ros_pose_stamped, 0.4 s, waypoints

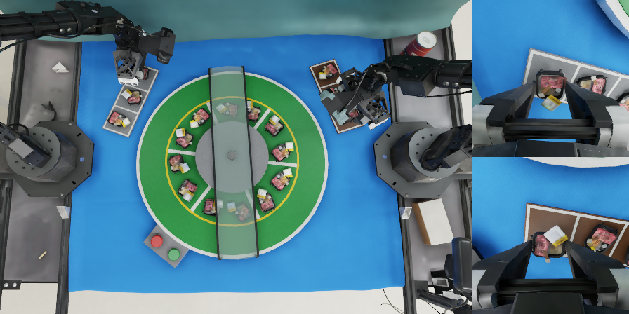R 130 -316 41, -3 -2 -100, 87 48 -4, 41. L 249 261 37, -3 1 -100, -100 5 3, 37. Camera -174 -7 795, 23 0 -97, 0 -100 0
right_pose: {position: {x: 0.1303, y: -0.3155, z: 0.0409}, orientation: {x: -0.508, y: -0.861, z: 0.017, w: 0.007}}
right_gripper: {position: 0.0411}
left_pose: {position: {x: 0.2488, y: 0.2615, z: 0.0373}, orientation: {x: 0.687, y: -0.726, z: -0.016, w: 0.006}}
left_gripper: {position: 0.0368}

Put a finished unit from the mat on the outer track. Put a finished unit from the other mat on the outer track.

right_pose: {position: {x: 0.1153, y: -0.2865, z: 0.0848}, orientation: {x: -0.505, y: -0.863, z: 0.012, w: 0.005}}
right_gripper: {position: 0.0000}
left_pose: {position: {x: 0.2233, y: 0.2468, z: 0.0846}, orientation: {x: 0.684, y: -0.730, z: -0.005, w: 0.001}}
left_gripper: {position: 0.0000}
